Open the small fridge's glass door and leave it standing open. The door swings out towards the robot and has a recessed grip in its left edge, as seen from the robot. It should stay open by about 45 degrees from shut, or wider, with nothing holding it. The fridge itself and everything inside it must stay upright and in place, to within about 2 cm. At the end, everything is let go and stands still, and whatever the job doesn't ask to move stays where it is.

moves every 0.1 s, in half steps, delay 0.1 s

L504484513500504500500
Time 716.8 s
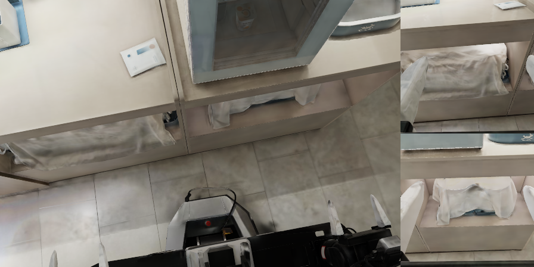C574 R592683259481500598598504519101 L429683232483505598599505516101

L509468525500506500500
L516452547496514497500
L516446561492516497500
L525440582490524497500
L529440595488528496500
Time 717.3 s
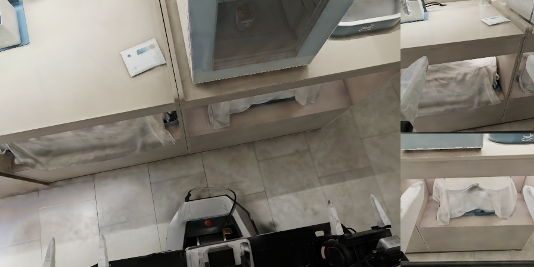C574 R592683259481500598598504519101 L433671240495500600600505505101

L534448606488532496500
L533452612488532496500
L526470603488528496500
L522482590488524496500
L519486581490520497500
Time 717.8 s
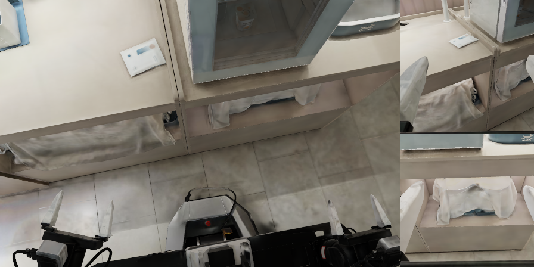C574 R592683259481500598598504519101 L443655263524502597597504476101

L512492558494512497500
L516492557494516497500
L521490564495520495500
L524480576497522495500
L514494557496514497500
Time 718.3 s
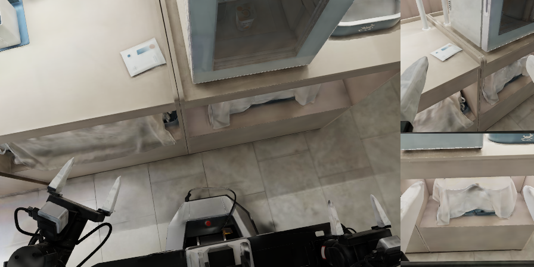C574 R592683259481500598598504519101 L449649276540501592592502460101

L516498559496514497500
L525496564496520497500
L530490577498524498500
L518502557496516497500
L518506559494514497500
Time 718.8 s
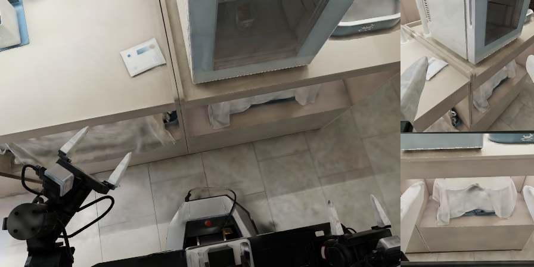C574 R592683259481500598598504519101 L454646289553500585584502447101

L527504564496520497500
L532496575499524496500
L520508557496514497500
L522514560496514497500
L530510563498520498500
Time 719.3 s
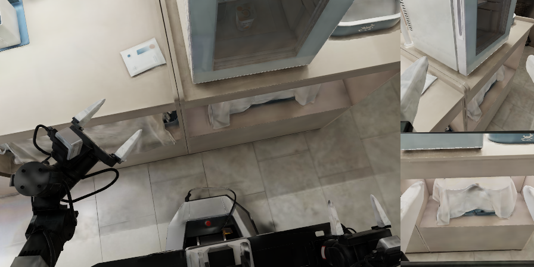C574 R592683259481500598598504519101 L460645301565499576576501435101

L536506576498522498500
L522516558496514497500
L526520556496514497500
L534520561496518497500
L542514573498522498500
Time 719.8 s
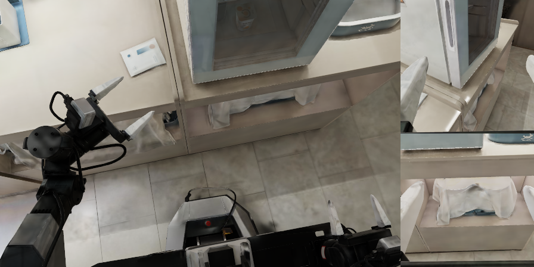C574 R592683259481500598598504519101 L468644313576497565565501424101

L526520556496514497500
L529528555496514497500
L538526558496518497500
L546520563498520498500
L531526551496514499500
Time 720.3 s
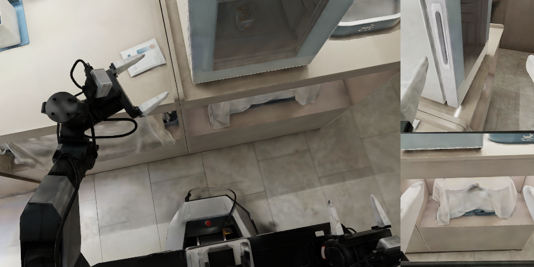C574 R592683259481500598598504519101 L479645326586494550550502414101

L526530544496512499500
L525526538496510497500
L526518532498510498500
L520520527498508500500
L515516524498506500500
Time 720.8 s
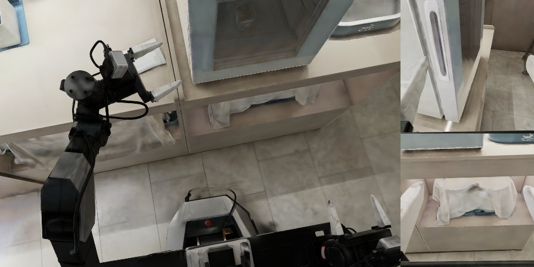C574 R592683259481500598598504519101 L485648333590494543543501410101

L510512518
L508510513498502500500
L509508511498504498500
L509506511
L510510514500504500500
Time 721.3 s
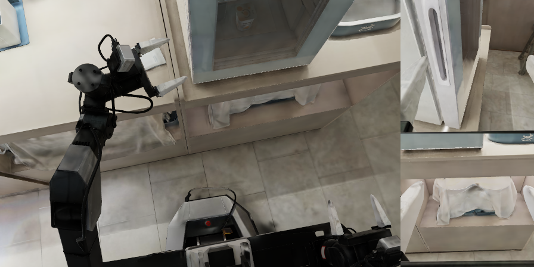C574 R592683259481500598598504519101 L488650336592493539539500408101

L509508511
L505506509
L499506506
L497502504
hold
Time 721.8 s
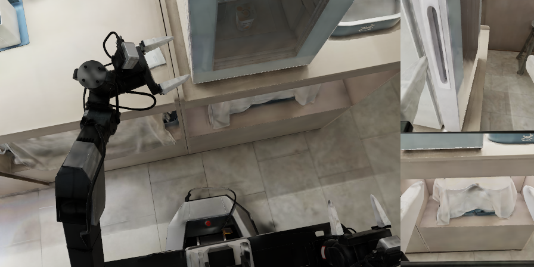C574 R592683259481500598598504519101 L489651337592493538538501408101

hold
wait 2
L512504504500502500500
L525508508
L537510509498504500500
L539510509
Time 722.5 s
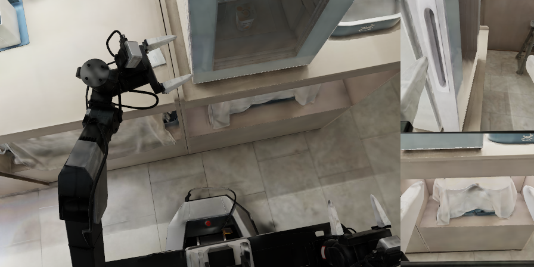C574 R592683259481500598598504519101 L493651338593493536536501407101

L533508511
L525506508
L520506505
L516504504
L516502504
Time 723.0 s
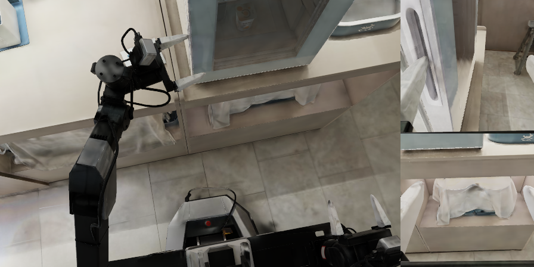C574 R592683259481500598598504519101 L499652339593493535535500406101

L514500504
L512502504
L510502503
L509502495500498500500
L510500485500496500500
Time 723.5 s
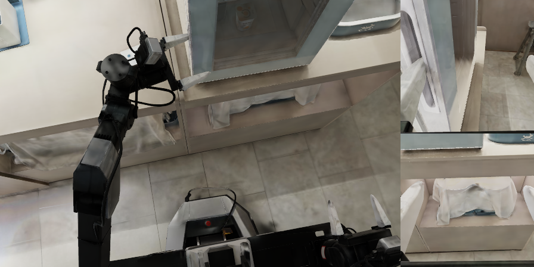C574 R592683259481500598598504519101 L501652340593493536536500407101

L518500460500490502500
L523492439500488502500
L533482420500488502500
L538476414502488502500
L540476413502486502500
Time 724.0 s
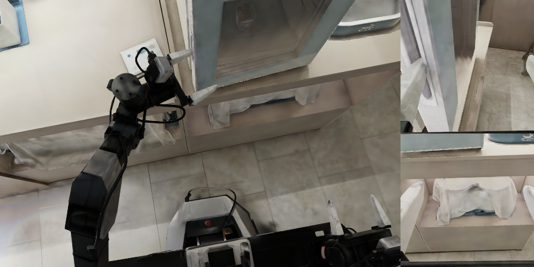C574 R592683259481500598598504519101 L506655330588497548548499412101

L527476439502494500500
L530474442502494500500
L533480440502488502500
L542490429500484502500
L534486442
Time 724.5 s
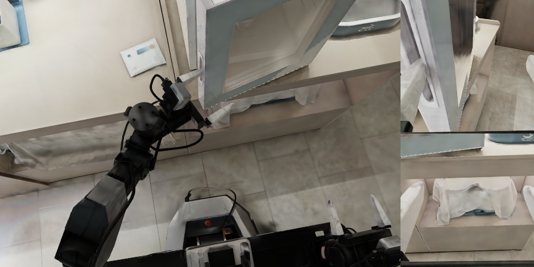C574 R592683259481500598598504519101 L513654317581499558558499419101

L538486445502496500500
L540488447500488502500
L547492438498486502500
L537488449
L543488450502496500500
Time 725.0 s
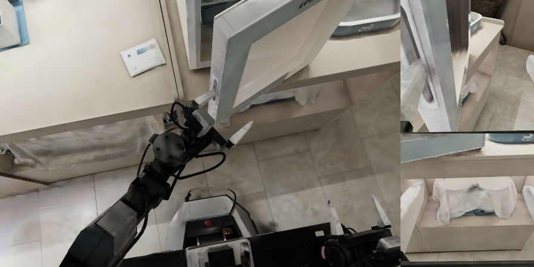C574 R592683259481500598598504519101 L521653307576501565565499424101

L547492452500486502500
L556498443498484502500
L545496454
L549496456500498502500
L550498461498488502500
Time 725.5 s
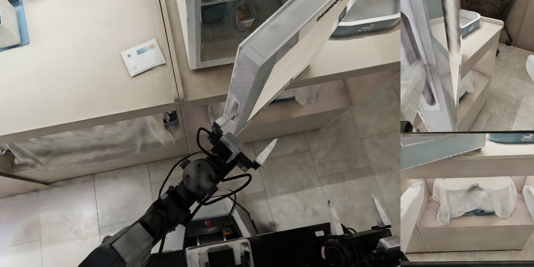C574 R592683259481500598598504519101 L532652296569502572572500431101

L561498456498484502500
L552500463
L558500464498498502500
L557502470498490502500
L559502470498486502500
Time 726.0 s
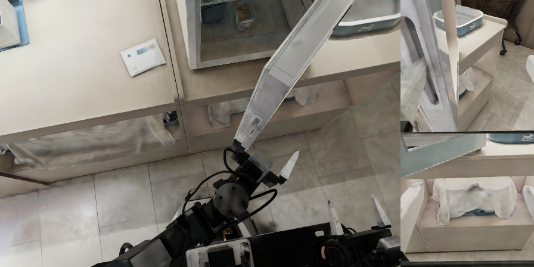C574 R592683259481500598598504519101 L543651289559504580580500441101

L555506469498494502500
L550506475498496502500
L539506483498494502500
L532506488
L526508489498496500500
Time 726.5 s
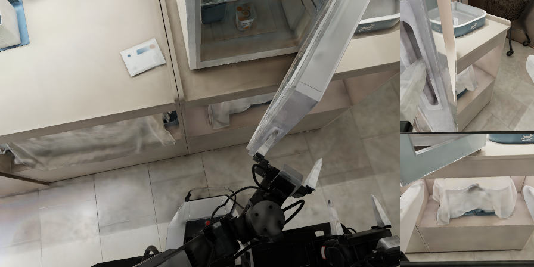C574 R592683259481500598598504519101 L553651284555505583584501445101

L521508491
L517506492498496502500
L515506494
L515502494
L517502494500498500500
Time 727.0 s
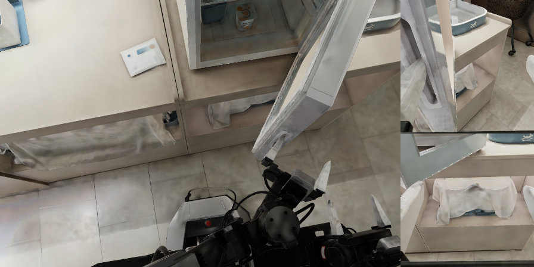C574 R592683259481500598598504519101 L557651283553507585585500447101

L517502494500496500500
L511504495
L506504497
hold
hold
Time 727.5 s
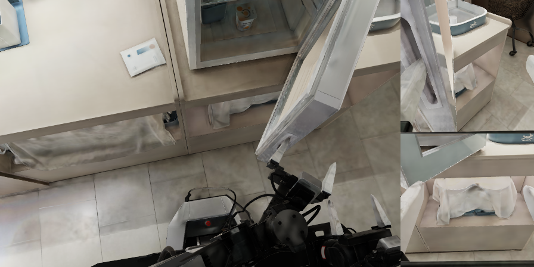C574 R592683259481500598598504519101 L559652282552506585586501448101

hold
L491500489
L483500475
L462502468
L448492468
L454486481
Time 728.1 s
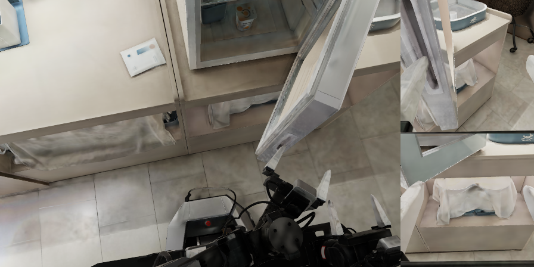C574 R592683259481500598598504519101 L554655277552508585585502448101

L459482490
L460486494
L460492496
L464490499
L470490500
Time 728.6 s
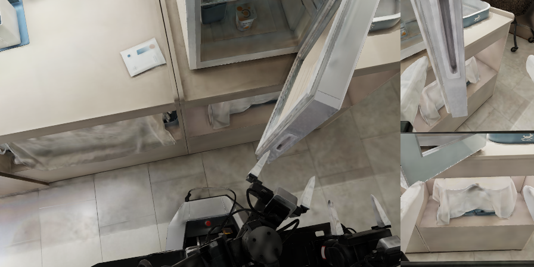C574 R592683259481500598598504519101 L546653275552508585586501448101

L474492500
L478494501
L478494501
L478494501
L482494501
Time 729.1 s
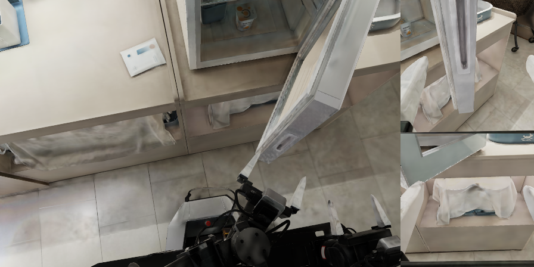C574 R592683259481500598598504519101 L542653275552508585586501448101

L488496502
L492496503
L495498503
L495498503
L495498503
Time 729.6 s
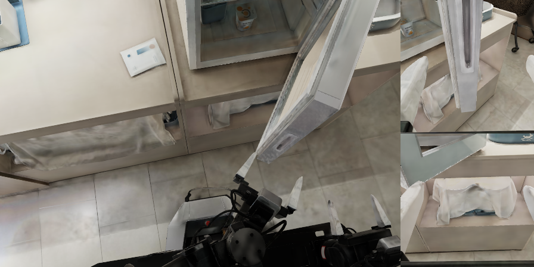C574 R592683259481500598598504519101 L541652275551507585586501448101

L496498501
L496498501
L496498501
L496498501
L496498501
L498500502
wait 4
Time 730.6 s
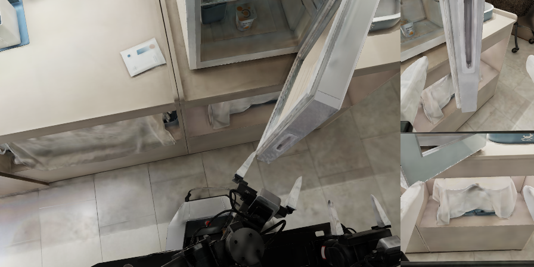C574 R592683259481500598598504519101 L540652275551507586586501448101

hold
hold
hold
hold
hold
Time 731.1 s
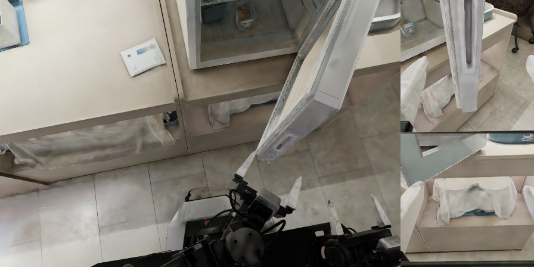C574 R592683259481500598598504519101 L540652275551507586586501448101

hold
hold
hold
hold
hold
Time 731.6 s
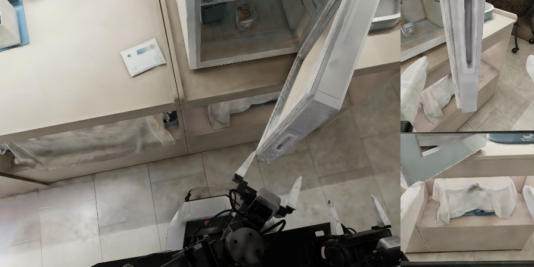C574 R592683259481500598598504519101 L540652275551507586586501448101

done
